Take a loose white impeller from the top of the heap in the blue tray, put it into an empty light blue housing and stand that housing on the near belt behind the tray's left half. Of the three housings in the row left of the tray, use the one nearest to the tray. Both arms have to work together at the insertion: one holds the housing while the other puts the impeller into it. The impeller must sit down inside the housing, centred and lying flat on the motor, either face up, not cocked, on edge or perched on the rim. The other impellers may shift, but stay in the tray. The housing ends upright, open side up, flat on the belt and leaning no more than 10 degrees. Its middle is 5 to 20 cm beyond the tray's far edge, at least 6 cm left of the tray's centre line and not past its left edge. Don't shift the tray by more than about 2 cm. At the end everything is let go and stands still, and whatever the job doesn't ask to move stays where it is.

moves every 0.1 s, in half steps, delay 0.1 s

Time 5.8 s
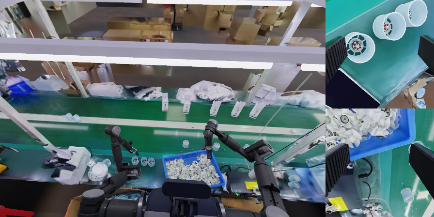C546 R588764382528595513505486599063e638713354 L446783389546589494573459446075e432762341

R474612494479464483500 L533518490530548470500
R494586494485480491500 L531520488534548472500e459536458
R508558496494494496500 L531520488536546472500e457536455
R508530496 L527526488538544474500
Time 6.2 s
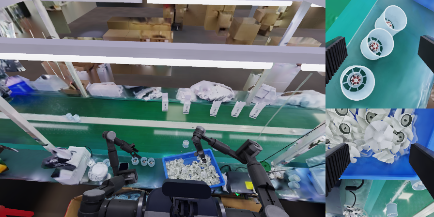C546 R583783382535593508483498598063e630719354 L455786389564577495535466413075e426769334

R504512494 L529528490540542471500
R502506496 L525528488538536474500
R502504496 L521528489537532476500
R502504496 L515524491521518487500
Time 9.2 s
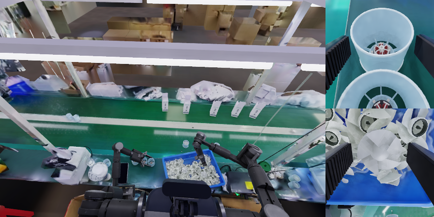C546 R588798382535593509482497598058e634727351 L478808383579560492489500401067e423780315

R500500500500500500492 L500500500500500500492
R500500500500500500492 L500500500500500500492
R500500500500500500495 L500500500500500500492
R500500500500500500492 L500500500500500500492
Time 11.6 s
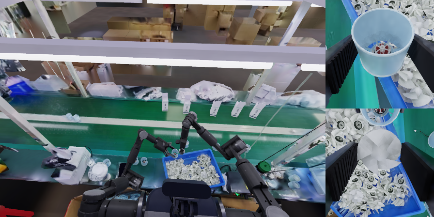C546 R536762386501600500524500597047e602711357 L528779389578560481476500403055e437765339

R472518506 L504500500e465494514
R488510503 Le463496514
L492508501
hold
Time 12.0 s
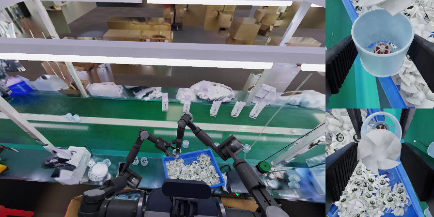C546 R531765388501600500524500597047e597711356 L529779389578560481476500403055e433765340

hold
hold
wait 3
R492508503
R486516505
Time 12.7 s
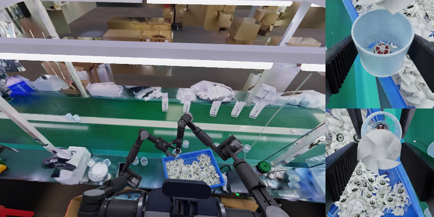C546 R530765389501600500524500597047e596711356 L529779389577560481476500403055e433765340

R486516505
R488516503
R492514501
R498512500
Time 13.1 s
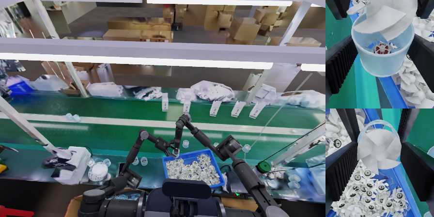C546 R528768390501600500524500597047e595711356 L529779389577560481476500403055e433765340

R500506500
Re506492504
Re506492504
R504498502
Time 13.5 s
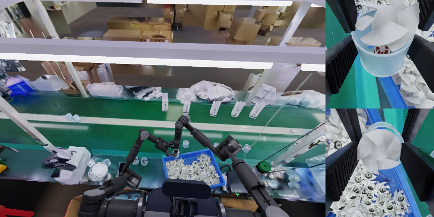C546 R527770389501600500523500597047e594711355 L529779389577560481476500403055e433765340

R500500500
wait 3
R500502502
R502506506
R502506504
R500506502
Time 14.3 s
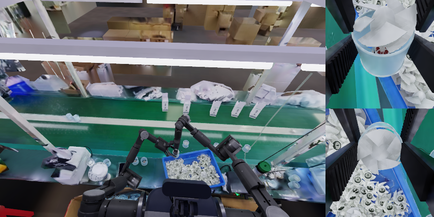C546 R527770389501600500524500597047e595711356 L529779389578560481476500403055e433765340

R500504500
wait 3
R502504500
R502506500
R500504500
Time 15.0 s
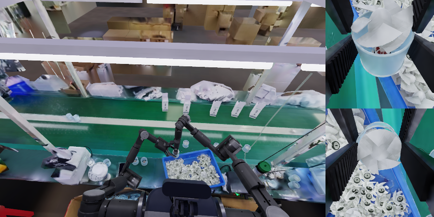C546 R528771390501600500524500597047e595711356 L529779389578560481476500403055e433765340

R500504500
hold
hold
hold
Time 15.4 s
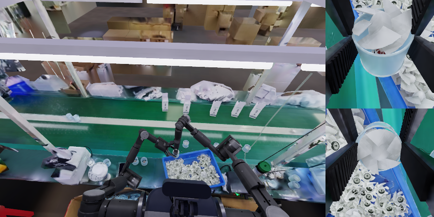C546 R528771390501600500524500597047e595712356 L529779389578560481476500403055e433765340

hold
R500500500500500500518
R500500500500500500518
R500500498500498500514
hold
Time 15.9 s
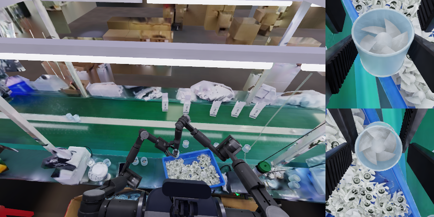C546 R528771390501600500524500597061e595712356 L529779389577560481476500403055e433765340

hold
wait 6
R504476500
R508452499
R539442489 L497500516e471484522
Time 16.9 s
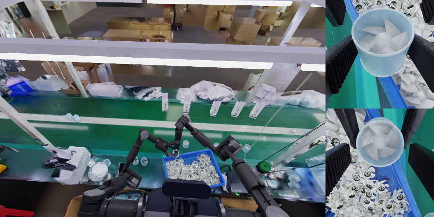C546 R529769389502600499523500597062e597711356 L529779389577560481476500403055e433764341

R573438477 L496498530e464474534
R597458476 L484504557500494502500
R605478473 L487500575500488502500
R587490478 L486498593500484502500
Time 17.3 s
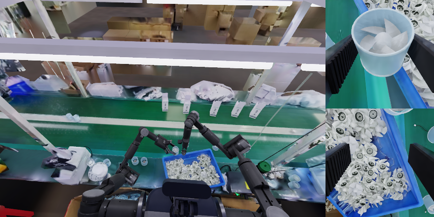C546 R544758384502600500522500598062e608710358 L528779397578560483479500402055e429760346

R565494484 L485498607500482500500e487454543
R534498492 L483506611500482500500e487450543
R510500499 L479516614500482502500
L484542595500482500500
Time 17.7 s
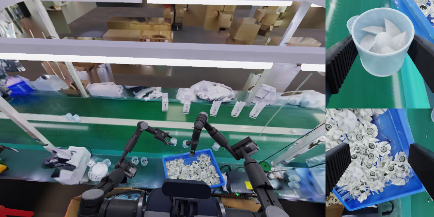C546 R556757381502600500523499597062e619712358 L525781420579561494492500400055e427752353

L489566579500482500500
L495584544498490500500
L499592516
L502576504
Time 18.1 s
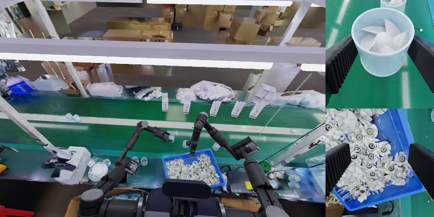C546 R556757381502600500523499597062e619712358 L523795435579561502502501400055e429747356

L502556500
L502538500e494494506
L500528500e490494507
L496522500
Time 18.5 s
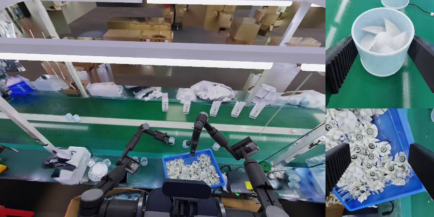C546 R556757381502600500523499597062e619712358 L523806435580560502502500400055e430747357

L498514500
L500506500
hold
hold
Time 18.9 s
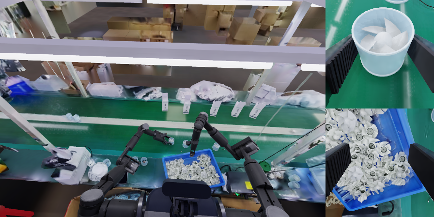C546 R556757381502600500523499597062e619712358 L523808436580560502502500400055e429746358

hold
L500502500500500500520
L500502500500500500520
L500502498500500500515
hold
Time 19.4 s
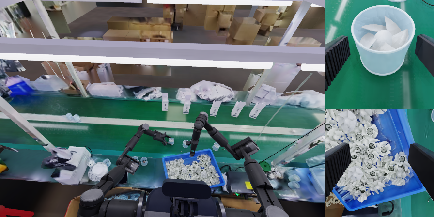C546 R556757381502600500523499597062e619712358 L523808436580560502502500400071e429746358

hold
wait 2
L486486501
L470472500
L450450501
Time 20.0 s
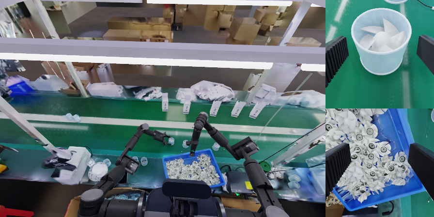C546 R556757381502600500523499597062e619712358 L521806435580560502502500400073e428747357

L436432500
L444438504
L460452505
L480474503
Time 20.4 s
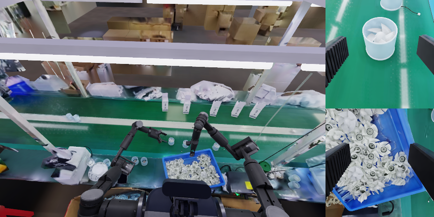C546 R556757381502600500523499597062e619712358 L511794435580560501502500400073e420748356

L492494503
hold
hold
hold
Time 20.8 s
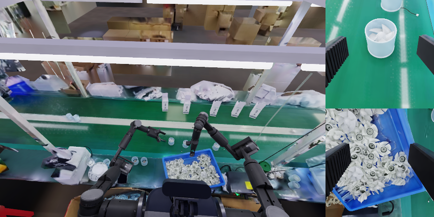C546 R556757381502600500523499597062e619712358 L509792435580560502502500400073e418748356

hold
hold
hold
hold
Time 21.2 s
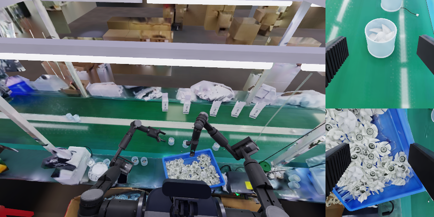C546 R556757381502600500523499597062e619712358 L509792435580560502502500400073e418748356

hold
hold
hold
hold
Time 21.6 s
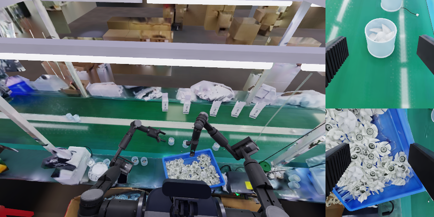C546 R556757381502600500523499597062e619712358 L509792435580560502502500400073e418748356

hold
hold
hold
hold
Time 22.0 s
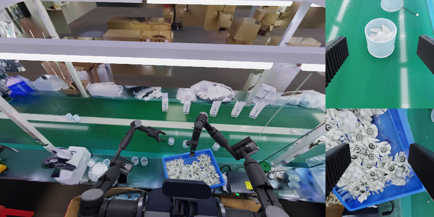C546 R556757381502600500523499597062e619712358 L509792435580560502502500400073e418748356

done
